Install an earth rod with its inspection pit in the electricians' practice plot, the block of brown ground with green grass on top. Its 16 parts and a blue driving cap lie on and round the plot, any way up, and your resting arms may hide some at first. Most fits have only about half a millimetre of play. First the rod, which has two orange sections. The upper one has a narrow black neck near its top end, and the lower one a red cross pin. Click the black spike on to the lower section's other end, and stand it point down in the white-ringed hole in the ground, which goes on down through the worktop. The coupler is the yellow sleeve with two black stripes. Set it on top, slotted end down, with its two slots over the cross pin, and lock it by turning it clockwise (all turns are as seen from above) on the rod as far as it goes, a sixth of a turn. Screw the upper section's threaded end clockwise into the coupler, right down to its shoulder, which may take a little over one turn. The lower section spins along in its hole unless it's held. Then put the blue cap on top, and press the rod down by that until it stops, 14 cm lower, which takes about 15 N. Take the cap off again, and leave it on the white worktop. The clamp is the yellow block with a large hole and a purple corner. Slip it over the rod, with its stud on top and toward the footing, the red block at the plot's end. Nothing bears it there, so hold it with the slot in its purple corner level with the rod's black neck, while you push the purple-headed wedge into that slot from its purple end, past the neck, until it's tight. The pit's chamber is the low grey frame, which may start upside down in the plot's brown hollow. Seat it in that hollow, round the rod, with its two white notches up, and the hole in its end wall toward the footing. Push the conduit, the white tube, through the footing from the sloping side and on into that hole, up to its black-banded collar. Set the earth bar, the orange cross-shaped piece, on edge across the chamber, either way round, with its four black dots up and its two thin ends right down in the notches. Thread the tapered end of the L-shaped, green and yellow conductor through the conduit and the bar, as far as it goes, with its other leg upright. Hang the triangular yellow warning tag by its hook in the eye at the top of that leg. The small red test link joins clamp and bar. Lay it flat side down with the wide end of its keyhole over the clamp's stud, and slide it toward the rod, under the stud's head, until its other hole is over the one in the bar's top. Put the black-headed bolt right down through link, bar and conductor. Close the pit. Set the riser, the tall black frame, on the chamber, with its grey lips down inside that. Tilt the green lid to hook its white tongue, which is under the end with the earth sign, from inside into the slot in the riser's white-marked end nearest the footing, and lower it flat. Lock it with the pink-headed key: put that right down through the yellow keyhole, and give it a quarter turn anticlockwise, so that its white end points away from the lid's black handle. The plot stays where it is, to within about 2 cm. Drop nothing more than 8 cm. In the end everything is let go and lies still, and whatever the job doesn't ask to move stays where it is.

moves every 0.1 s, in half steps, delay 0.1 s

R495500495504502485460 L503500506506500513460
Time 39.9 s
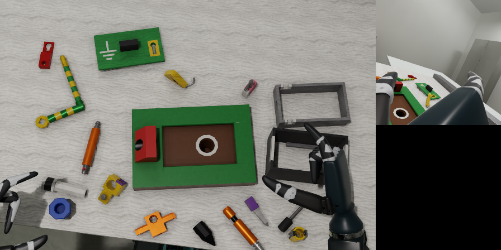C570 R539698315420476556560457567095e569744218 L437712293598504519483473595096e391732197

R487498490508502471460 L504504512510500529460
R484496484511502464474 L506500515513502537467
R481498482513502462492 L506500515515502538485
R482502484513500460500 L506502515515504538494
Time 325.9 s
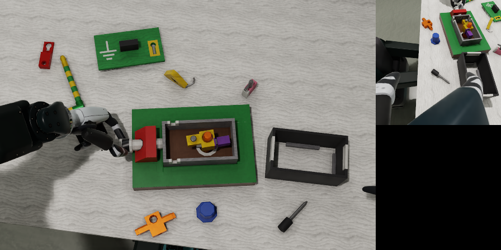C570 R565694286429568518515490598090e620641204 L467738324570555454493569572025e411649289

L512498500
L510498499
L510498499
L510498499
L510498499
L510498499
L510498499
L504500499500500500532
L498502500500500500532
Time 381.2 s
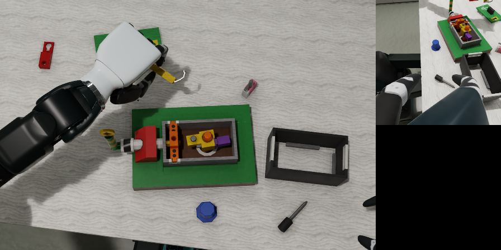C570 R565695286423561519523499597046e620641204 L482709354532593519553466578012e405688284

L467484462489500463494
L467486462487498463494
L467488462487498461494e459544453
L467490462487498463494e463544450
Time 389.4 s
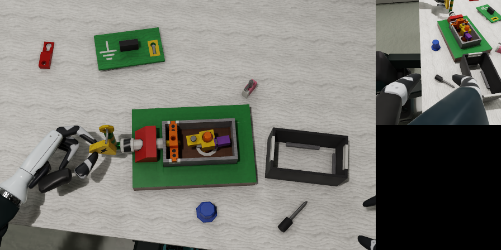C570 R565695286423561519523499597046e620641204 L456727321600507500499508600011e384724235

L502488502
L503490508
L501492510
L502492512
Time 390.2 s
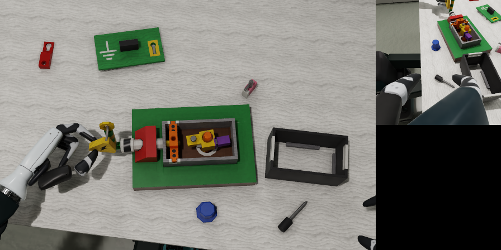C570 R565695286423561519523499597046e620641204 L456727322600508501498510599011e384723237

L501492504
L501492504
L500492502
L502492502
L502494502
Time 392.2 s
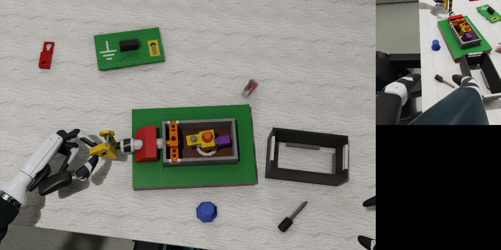C570 R565695286423561519523499597046e620641204 L456727319600507501499511599011e384723234

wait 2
L496498503
L497498506
L497502506
L499504504
L501508504
L501510504
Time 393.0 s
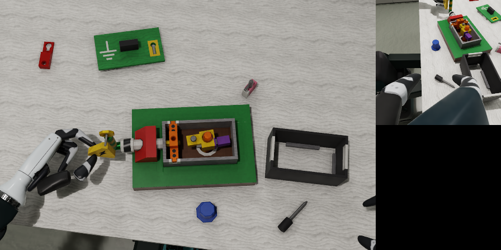C570 R565695286423561519523499597046e620641204 L455727320600507501498511599011e383723234

L501510506
L501510506
L501508504
L502508502
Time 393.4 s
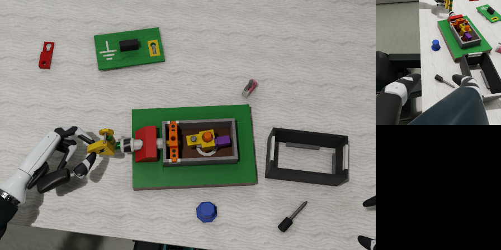C570 R565695286423561519523499597046e620641204 L455727321600507502498510600011e384723235

L502506500
L502506500
L502508500
L500506500
hold
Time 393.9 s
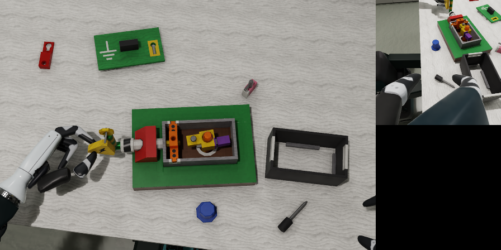C570 R565695286423561519523499597047e620641204 L455728321600507501498510600011e384723235

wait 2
L500500500500500500533
L500500500500500500533
L500500500500500500519
L502496498502502500505
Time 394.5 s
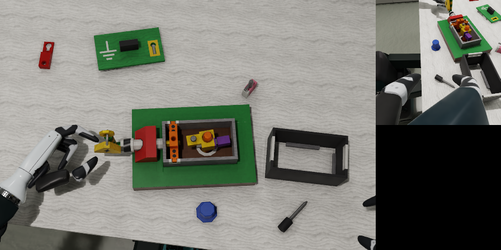C570 R565695286423561519523499597047e620641204 L455728322600507501498510599031e384723235

L502496498
hold
hold
hold
L486484500500500498516
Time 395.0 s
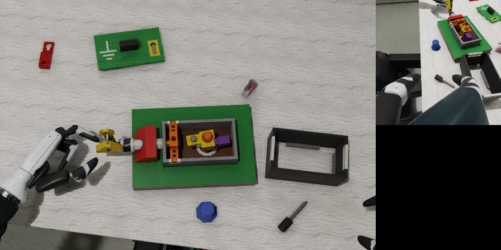C570 R565695286423561519523499597047e620641204 L455728321600507501499510600032e384723235

L472472500500500500516
L464466505503498504509
L463464509505498507500
L473474512512498515500
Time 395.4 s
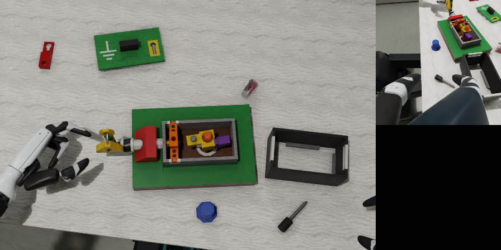C570 R565695286423561519523499597047e620641204 L451725322600509501498509600044e381720235

L482480517519496524500
L489484520522496529500
L489482524524496529500
L487486526524498529500
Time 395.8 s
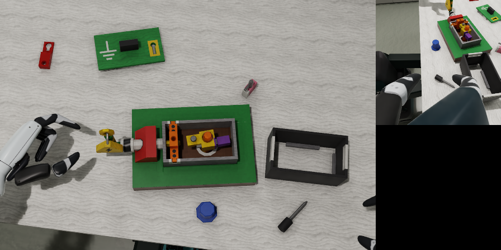C570 R565695286423561519523499597047e620641204 L447722325597526505495496600044e378716237

L488488528524498531500
L488488528524498531500
L488488528524496529500
L488490528524498529500
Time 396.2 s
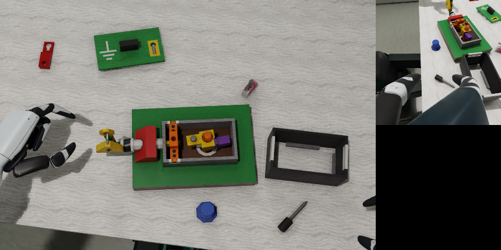C570 R565695286423561519523499597047e620641204 L444721330588545513497479598044e377713240

L488492528524498529500
L488492528524498529500
L490492528524500529500
L488494528524500531500
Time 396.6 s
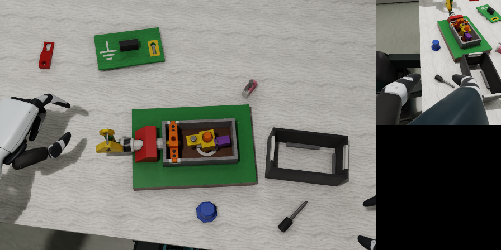C570 R565695286423561519523499597047e620641204 L441721335576560523502463593044e376710243

L488494528524500529500
L488494528524500529500
L488496528524502529500
L488498528524502529500
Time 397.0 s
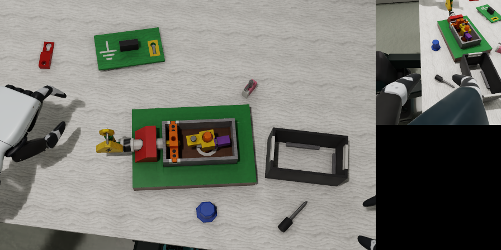C570 R565695286423561519523499597047e620641204 L438721340562571534512449585044e376708246

L488498528524502531500
L490500528522504531500
L490498528522506529500
L488500528522504529500
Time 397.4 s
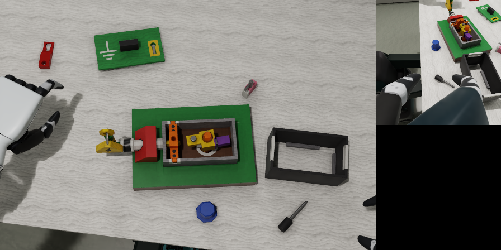C570 R565695286423561519523499597047e620641204 L435722346545577545526440576044e377706249

L488502528522504531500
L490502528520506532500
L490502528518508532500
L488500528520508532500
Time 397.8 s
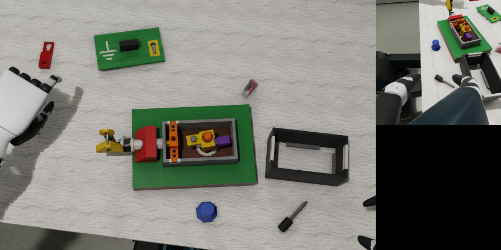C570 R565695286423561519523499597047e620641204 L433723351529578555543438565044e378704253

L488502528520508532500
L488506528518508532500
L490506528516508532500
L490504528516508532500
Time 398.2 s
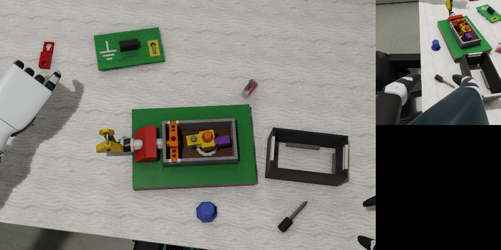C570 R565695286423561519523499597047e620641204 L430724356514575565561442554044e379701256

L492504527516510532500
L492506527514512532500
L490506528514512532500
L492506527514510532500
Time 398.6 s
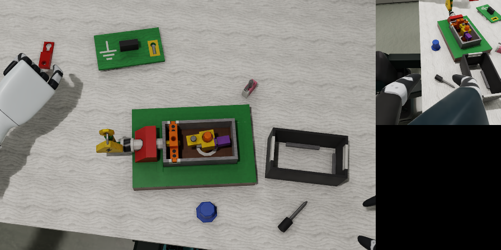C570 R565695286423561519523499597047e620641204 L427726361501569572577454543044e380698260

L492506527512510533500
L493506525512512533500
L492506527513514535500
L494508527511514535500
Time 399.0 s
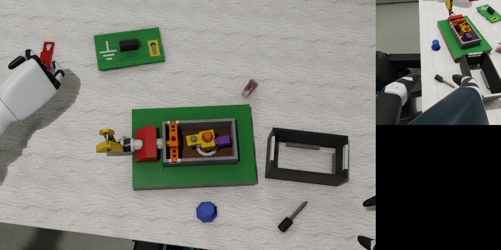C570 R565695286423561519523499597047e620641204 L424729366490561578590472534044e383695265

L494508527509512535500
L496506527509512533500
L496508527509514533500
L497510525506512531500
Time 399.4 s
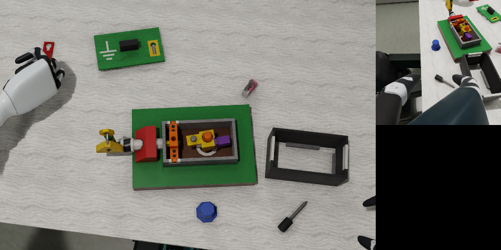C570 R565695286423561519523499597047e620641204 L422732370482553583597494525044e386693270

L497512523504510530500
L502514516502508516500
L506514511
L505516507
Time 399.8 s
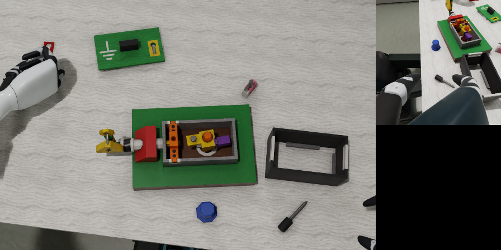C570 R565695286423561519523499597047e620641204 L421735374478548585598509520044e390691274

L505516505
L503514506
L503514506
L505514505
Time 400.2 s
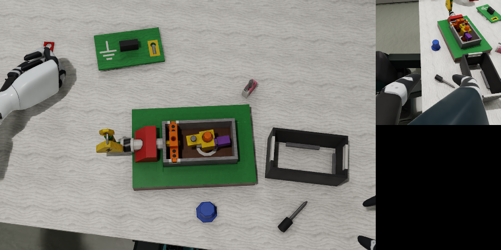C570 R565695286423561519523499597047e620641204 L420738375479548585598509520044e393693276

L506510503
L506504501
L504498499
L504498499
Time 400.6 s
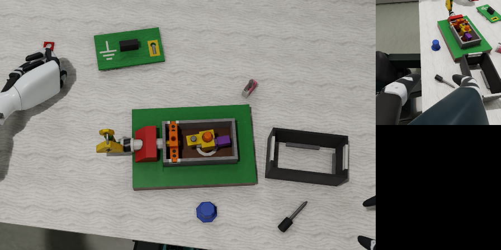C570 R565695286423561519523499597047e620641204 L420740376478548585598509520044e395694276

L504498499
L504498499
L504498499
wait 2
L501502504
L499506506
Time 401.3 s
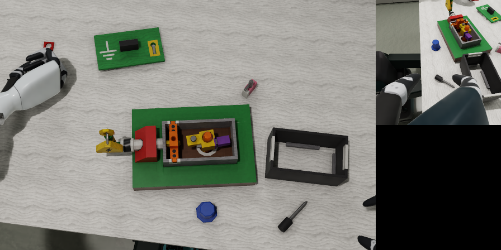C570 R565695286423561519523499597047e620641204 L421740376479548585598509519044e395695277

L499512508
L499514508
L499516508
L499516508
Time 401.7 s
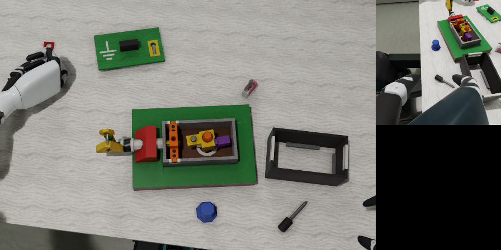C570 R565695286423561519523499597047e620641204 L420742377479548585598509519044e398696278

L499516510
L501510506
L503508504
L501510504
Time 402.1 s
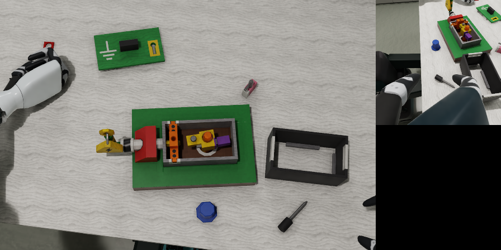C570 R565695286423561519523499597047e620641204 L420744378479548585598509519044e403697280

L500508502
L502504502
hold
hold
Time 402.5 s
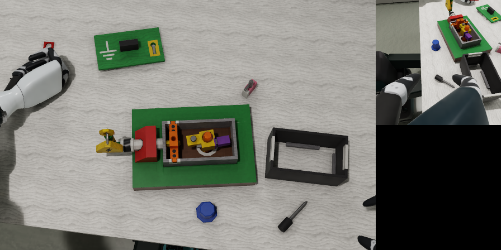C570 R565695286423561519523499597047e620641204 L420745379480548586598509519044e405698281

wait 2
L500504500
L500506500
L500506500
L500504500
hold
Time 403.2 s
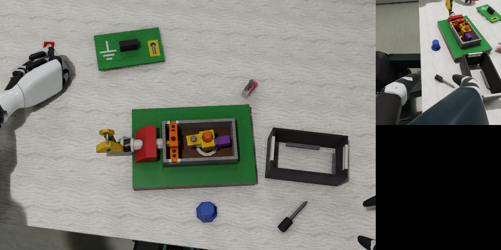C570 R565695286423561519523499597047e620641204 L420745379479547586598509519044e406698281

hold
L502502498
hold
hold
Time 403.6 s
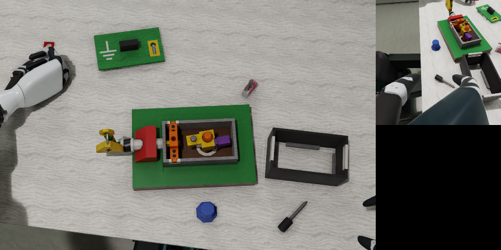C570 R565695286423561519523499597047e620641204 L421745379479547586598509519044e406698282

hold
hold
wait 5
L500504500500498500460
L500504500500498500460
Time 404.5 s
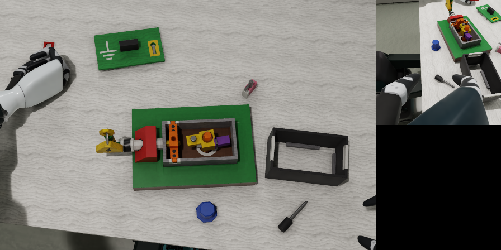C570 R565695286423561519523499597047e620641204 L421745379479547586598509519036e406698281

L498504498500500500477
L498502500500500500484
L498500500500500500484
L500500500500500500484
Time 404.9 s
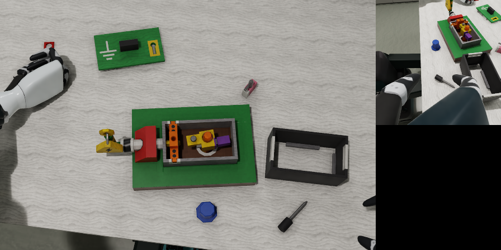C570 R565695286423561519523499597047e620641204 L421745379479547586598509519022e406698281

hold
L500496500
L500490500
L500484500
L504478499
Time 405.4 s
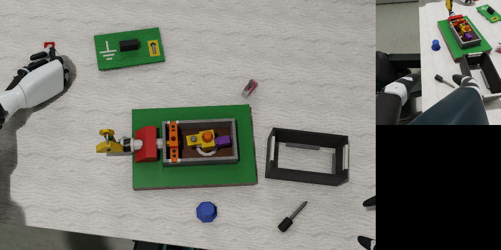C570 R565695286423561519523499597047e620641204 L421745379479548585598509519022e405698281

L505468493504506499490
L508462487504510499490
L511464474506518499490
L517466463506524499490
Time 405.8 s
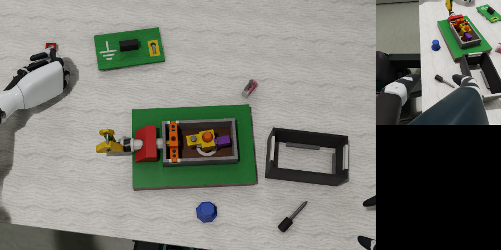C570 R565695286423561519523499597047e620641204 L423741376484548586599509514022e399695278

L525474446506530499490
L530476437506532499490
L531484433504534499490
L531488431502534502490
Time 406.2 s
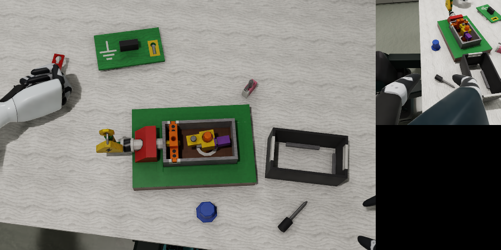C570 R565695286423561519523499597047e620641204 L428737366501546589600508495022e390693274

L522490453502524502490
L522496453502522500490e481506480
L529500446502526500490e483508480
L526500454502520498490
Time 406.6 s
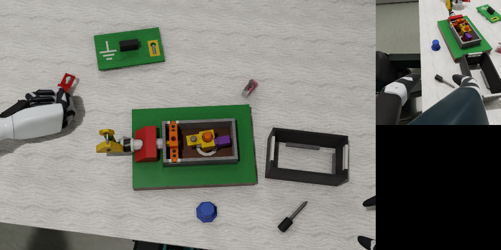C570 R565695286423561519523499597047e620641204 L433738354516547587597509477022e386692270

L519502463502516500490
L518506467502516500490
L518508469502516500490
L513506478502510500490
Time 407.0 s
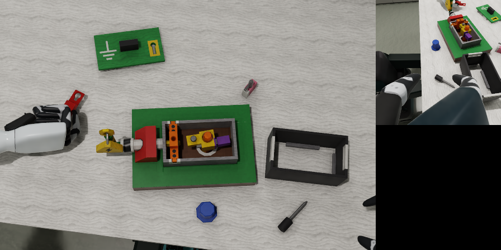C570 R565695286423561519523499597047e620641204 L437740347525547585594509467022e384693268

L512508486502506500490
L511508492
L507508495502504500490
L506508497
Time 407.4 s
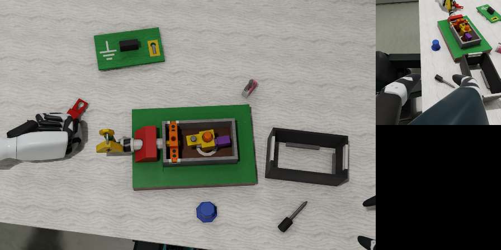C570 R565695286423561519523499597047e620641204 L438743344527548583593509464022e384694267

L508508499502504500490
L506508499
L506504499e508518499
L504502501e506516497
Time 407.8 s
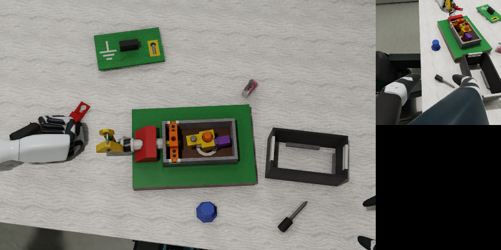C570 R565695286423561519523499597047e620641204 L438745343528548583592509463022e385696267

L504502499
hold
hold
hold
